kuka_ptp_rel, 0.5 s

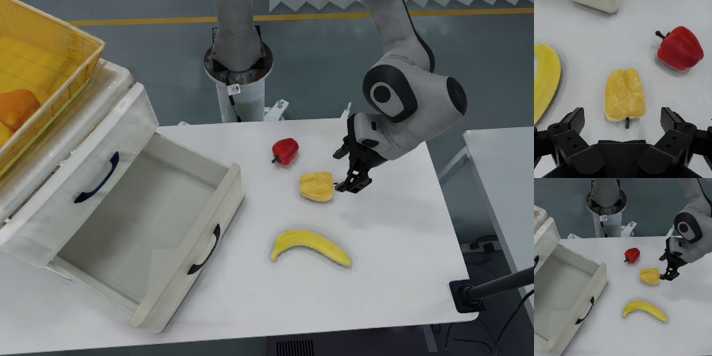R joints 28 31 3 -103 -25 113 98, 532 226 113, -6 -46 -88, -99 14 0, 85. Camera 931 7 862, -47 5 -88, 9 100 1

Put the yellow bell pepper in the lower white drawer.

PTP_REL {A1 0.25, A2 3.16, A3 -2.81, A4 -4.06, A5 -1.39, A6 7.72, A7 0.98}
GRIP(84.6)
